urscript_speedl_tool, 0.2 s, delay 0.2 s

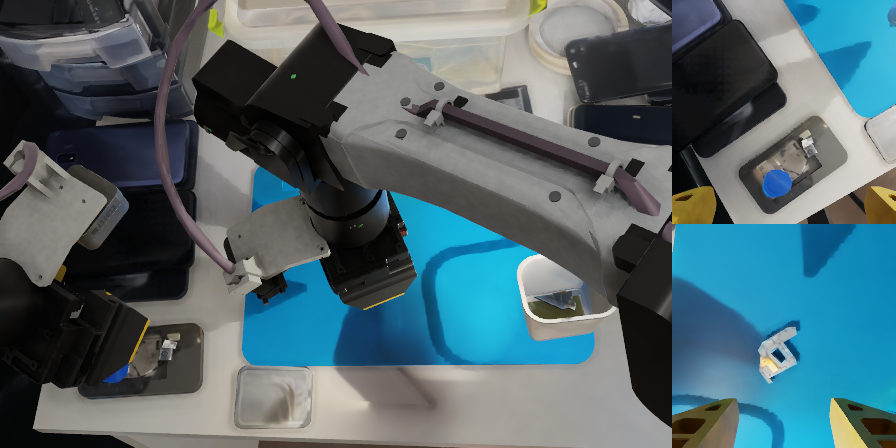R -65 647 271, 0 100 1, -35 -1 94, 43. L -262 566 215, 24 90 36, 84 0 -55, 70. Camera 702, -12 90 42, 99 13 0

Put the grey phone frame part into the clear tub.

speedl(in_tool([0.000, 0.000, 0.015, 0.01, -0.01, -0.01]), a=5) # right
rq_move(137) # right
speedl(in_tool([0.000, 0.000, 0.000, 0.00, 0.00, 0.00]), a=5) # left
rq_move(65) # left
